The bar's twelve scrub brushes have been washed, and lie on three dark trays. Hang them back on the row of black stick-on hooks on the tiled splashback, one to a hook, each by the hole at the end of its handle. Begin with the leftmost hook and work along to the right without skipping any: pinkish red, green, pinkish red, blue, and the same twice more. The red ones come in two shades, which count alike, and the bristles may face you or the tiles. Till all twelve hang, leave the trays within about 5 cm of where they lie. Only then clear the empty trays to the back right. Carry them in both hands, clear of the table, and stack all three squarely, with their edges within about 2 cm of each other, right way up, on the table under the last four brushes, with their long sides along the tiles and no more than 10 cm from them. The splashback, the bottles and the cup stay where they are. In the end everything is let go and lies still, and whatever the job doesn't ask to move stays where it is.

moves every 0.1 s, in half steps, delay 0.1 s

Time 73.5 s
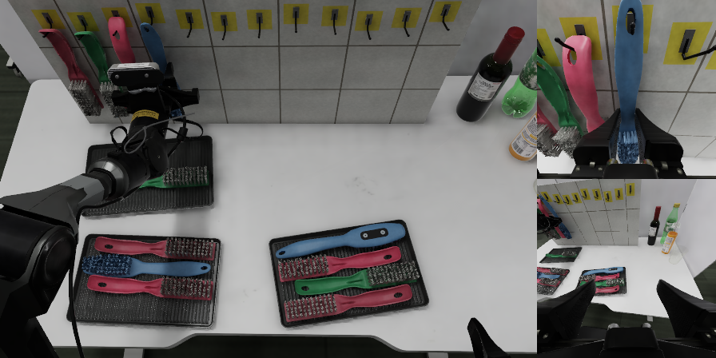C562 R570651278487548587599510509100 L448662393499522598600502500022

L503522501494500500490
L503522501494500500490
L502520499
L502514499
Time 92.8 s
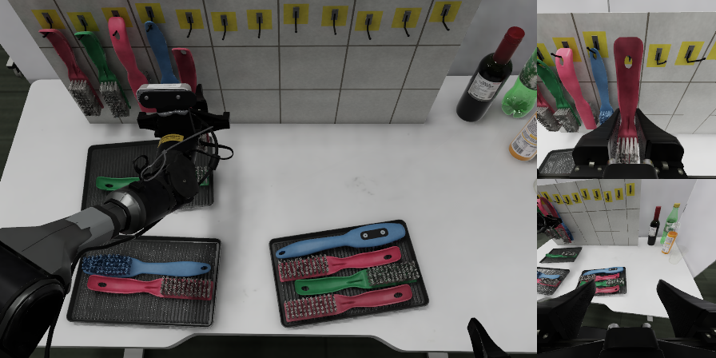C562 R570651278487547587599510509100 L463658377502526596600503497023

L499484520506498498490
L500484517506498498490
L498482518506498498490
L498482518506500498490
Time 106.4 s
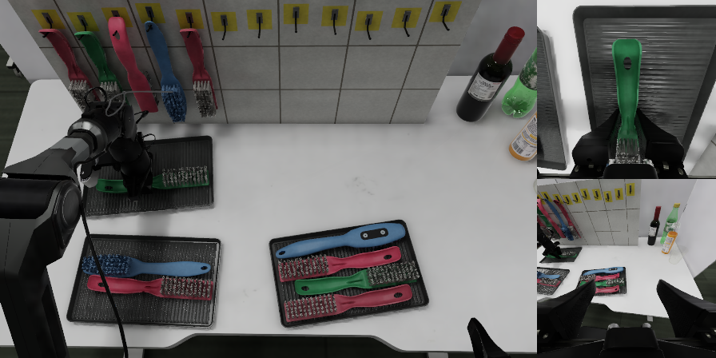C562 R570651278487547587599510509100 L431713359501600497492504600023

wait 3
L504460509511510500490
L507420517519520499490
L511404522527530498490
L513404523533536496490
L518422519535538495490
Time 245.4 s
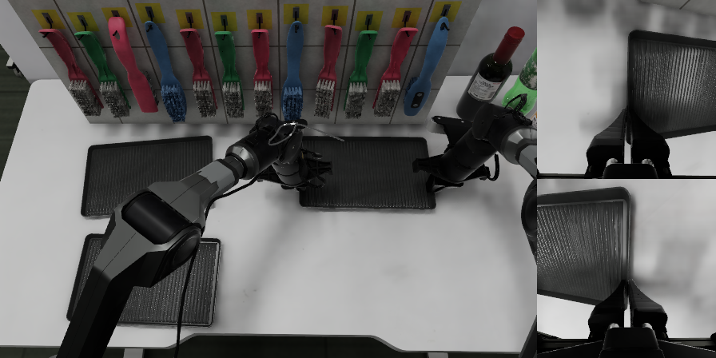C562 R575713354479598501598521495005 L510713357520597510598481497004

R504498505
R504496505
R504496505
R504498505
R504496505
R503496503
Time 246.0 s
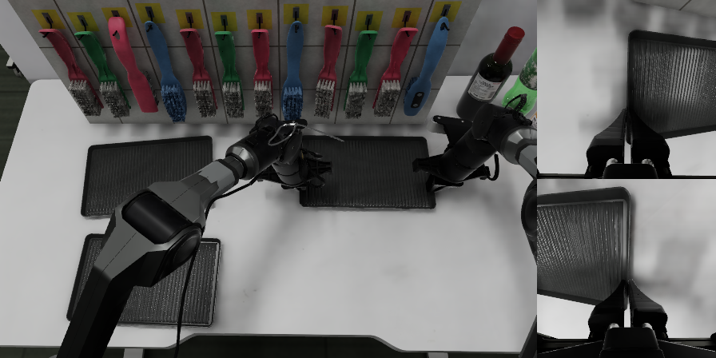C562 R575713354479598501598521495005 L510713357520597511598480496004

R503496503
R501496502
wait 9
R501498502500502500514 L500500500500500500514
R501498502500502500509 L500500500500500500510
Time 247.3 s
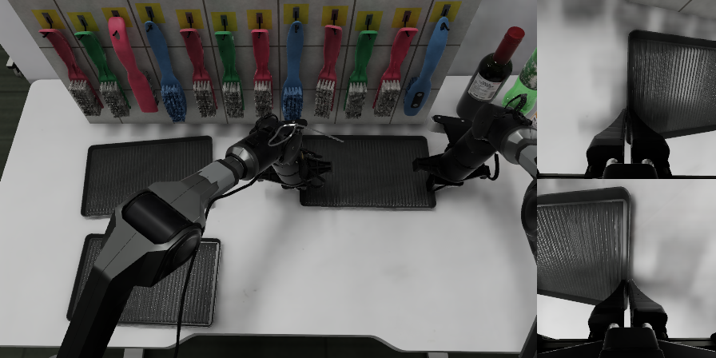C562 R575713354480598502598520495006 L511714357520597511598480497006

R501498502500500500505 L500500500500500500506
hold
hold
hold
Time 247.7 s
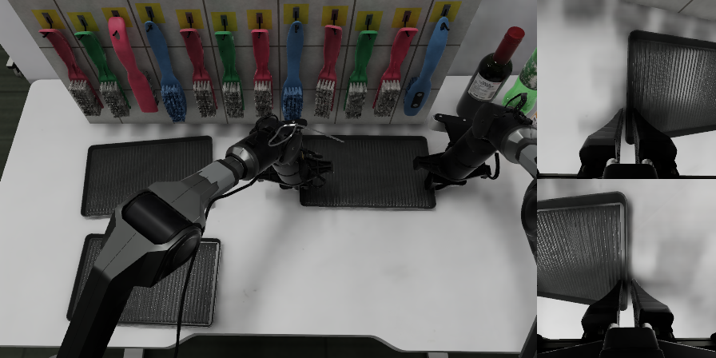C562 R576713355480598502598520493014 L511713357521597512598480497014

R503478497 L494478496
R507454497 L488454492
R485422489 L468426485497502503500
R460400481 L453398484496504501500
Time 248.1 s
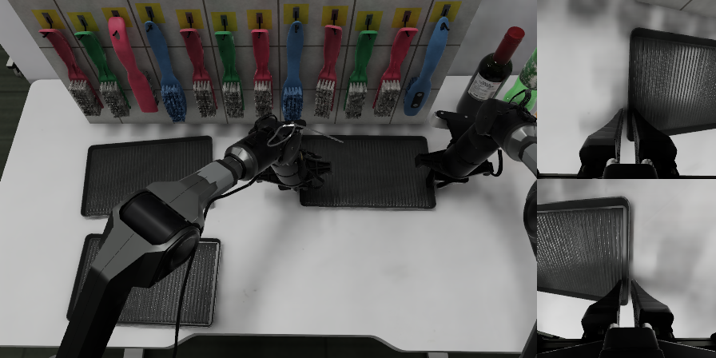C562 R576708355480598502598520495014 L510712356520597511598480497014

R442414473497500499500 L439406481496504501500
R431436471496498500500 L428428481496506501500
R427460469493498498500 L423450474494506500500
R430472463493500498500 L426462471493506498500
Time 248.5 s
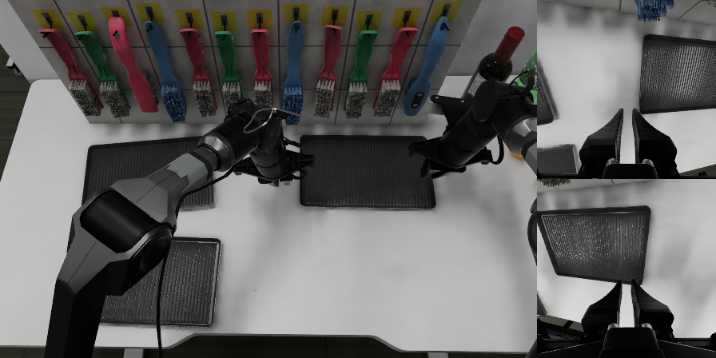C562 R567694352480598503598520496014 L499700352517598507599483496014

R429482461493500498500 L426464471495504498500
R427490458493500498500 L429464472497504497500
R425500457490502497500 L429466472498504494500
R425508457490502497500 L429466472500504494500
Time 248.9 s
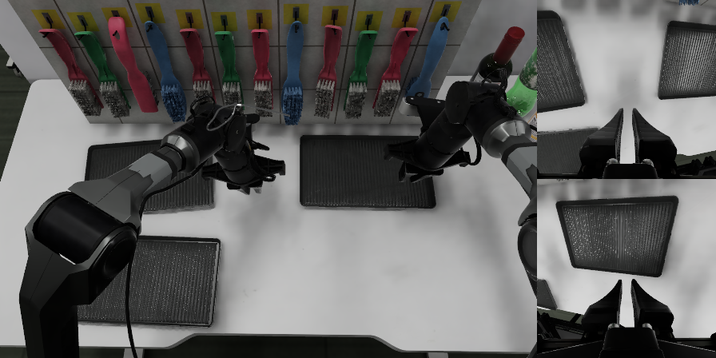C562 R555690348481598501598519497014 L486696347516599501599484495014

R426514458492502497500 L430468474502504493500
R427518458492502497500 L431470478504504494500
R427520462494504496500 L431474478506504493500
R426522465497504497500 L430476476506502493500
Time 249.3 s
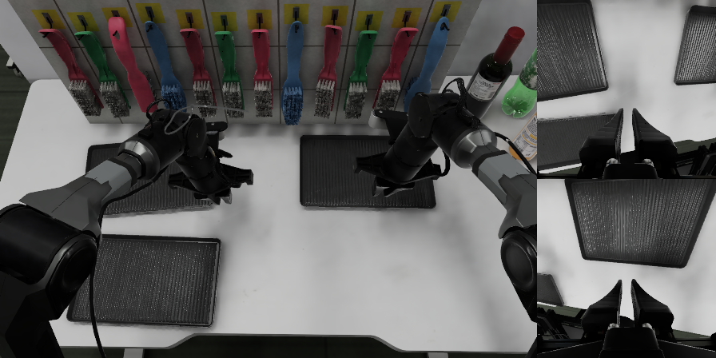C562 R543691341482598497598518496014 L472693340517599498598483493014

R427520467 L432480475506502493500
R427520467497504497500 L432482475506502493500
R426518465 L431482473508502493500
R427518462 L431482473508502493500
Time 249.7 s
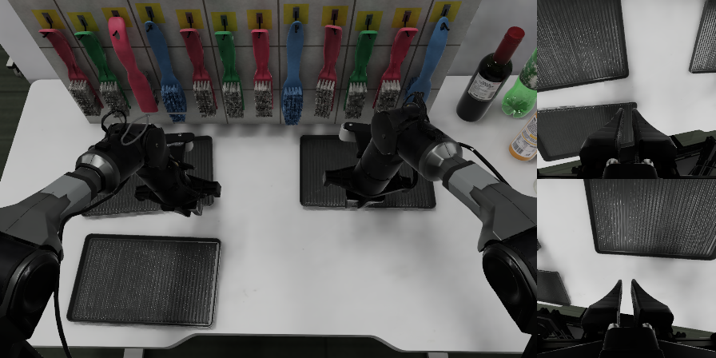C562 R530692336483599496599516495014 L459692334518598497598482493014

R427518462 L431480473509502494500
R427518462 L433480473509502494500
R429518461499504498500 L433476473511502496500
R429518461 L433474471511502496500
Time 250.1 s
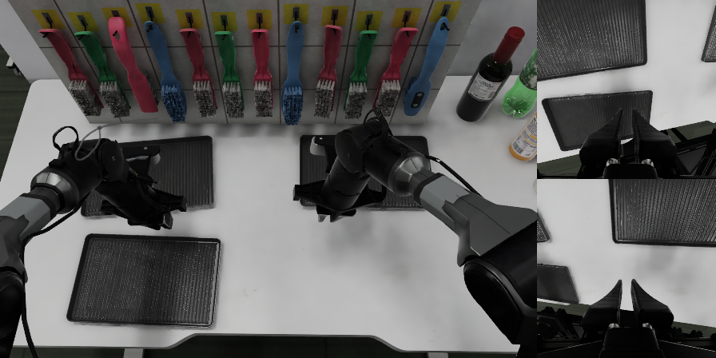C562 R518693330484599496599516495014 L447691327520598498598480492014

R429516461 L433470471513502495500
R427516462 L432468469513502495500
R426516465504504499500 L433470466512502497500
R426518465 L434470464512502497500
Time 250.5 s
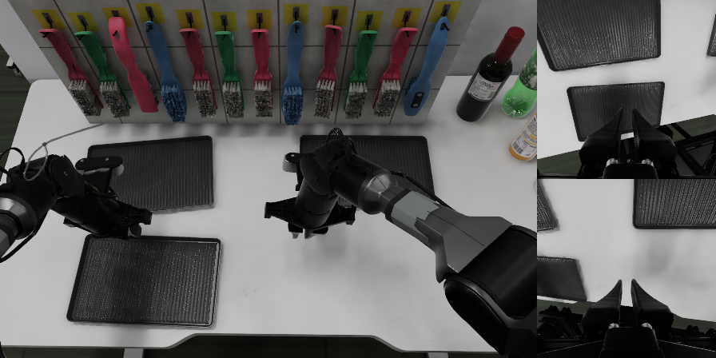C562 R506694323485599496599515494014 L434687322521598504597479491014

R428518464 L435478461510502498500
R428518464503504501500 L434484459510502498500
R428518464503504503500 L435498461508500499500
R425518463504504505500 L436510463507500502500
